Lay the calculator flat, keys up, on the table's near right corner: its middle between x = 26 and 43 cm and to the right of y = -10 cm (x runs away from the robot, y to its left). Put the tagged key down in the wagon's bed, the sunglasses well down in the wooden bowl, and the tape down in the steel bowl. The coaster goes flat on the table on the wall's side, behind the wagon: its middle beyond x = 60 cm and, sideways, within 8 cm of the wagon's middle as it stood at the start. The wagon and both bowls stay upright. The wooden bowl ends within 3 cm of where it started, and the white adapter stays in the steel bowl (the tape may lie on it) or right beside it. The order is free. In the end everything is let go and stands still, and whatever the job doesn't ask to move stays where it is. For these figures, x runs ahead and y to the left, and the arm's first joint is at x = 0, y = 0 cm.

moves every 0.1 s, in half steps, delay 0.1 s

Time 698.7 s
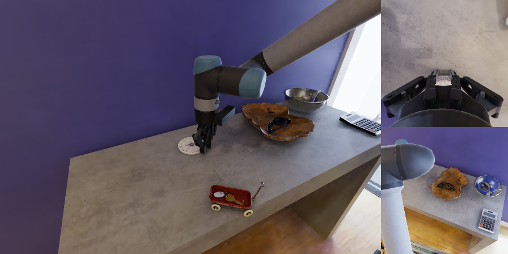C531 R514607383500600500443500418032

R516416488500500500525
R519388484501500502525
R515364482501500502534
R511348480501500502532
R506350478500500500533
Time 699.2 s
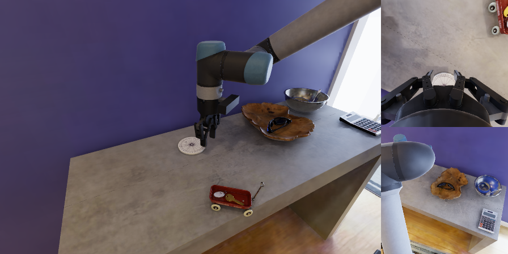C531 R516595381500600500443500418055

R503356477500500500528
R502390483500500500517
R499424487501500502512
R499452491
R499472494
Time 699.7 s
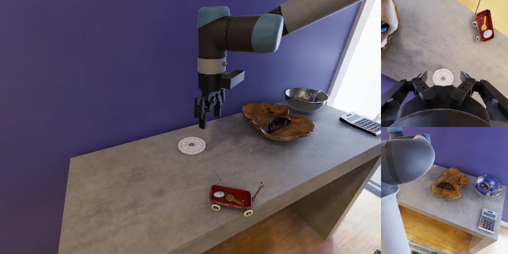C531 R517578379501600499443500418085

R498482497
R498488497
R498490497
R498494497
hold
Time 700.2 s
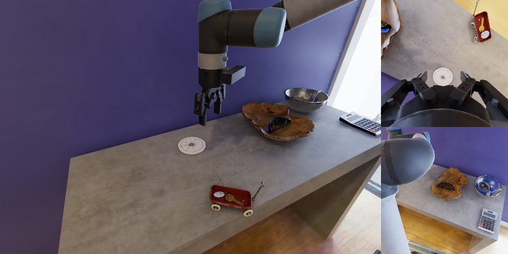C531 R517575379500600500443500418085

hold
hold
hold
hold
hold
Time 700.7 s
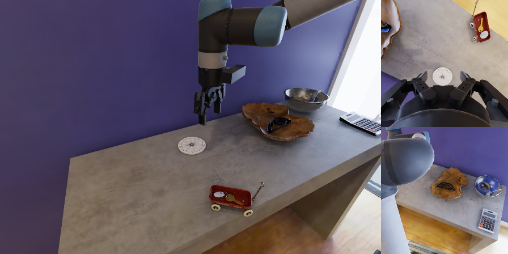C531 R517575378500600500443500418085

hold
hold
hold
hold
hold
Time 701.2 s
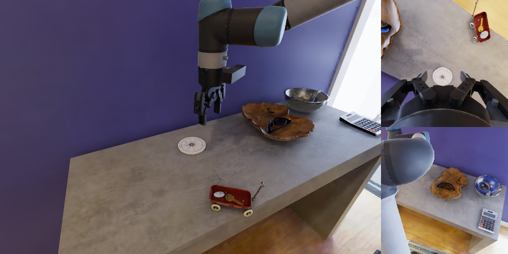C531 R517575378500600500443500418085

hold
hold
hold
hold
hold
